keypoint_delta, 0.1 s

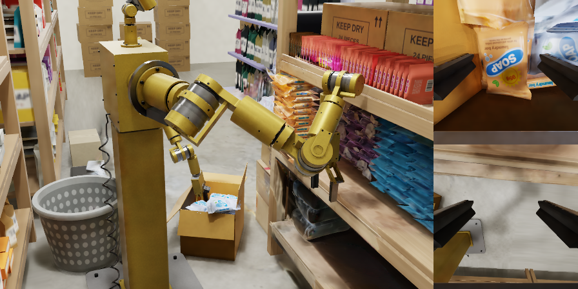R 341 666 1347, 3 100 1, 35 0 -94, 91. L -60 1150 2173, 18 96 22, -16 25 -95, 91. Camera 687, 0 34 94, 100 0 0

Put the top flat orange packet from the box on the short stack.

R500500500500500500500500500 L500508502500500498500503499
